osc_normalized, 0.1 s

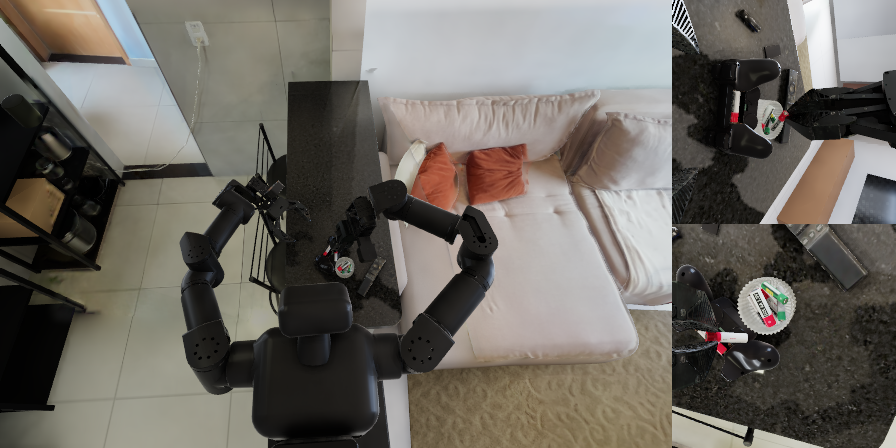R 392 -75 103, 0 30 -95, -22 93 30, 9. L 463 32 81, -52 -71 -47, -83 54 10, 95. Camera -116 -37 1217, 48 -3 -88, -6 -100 0

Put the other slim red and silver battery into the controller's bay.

[0.015, 0.006, 0.001, -0.024, 0.067, -0.076, 1.00, 0.000, 0.000, 0.000, 0.000, 0.000, 0.000, -1.00]
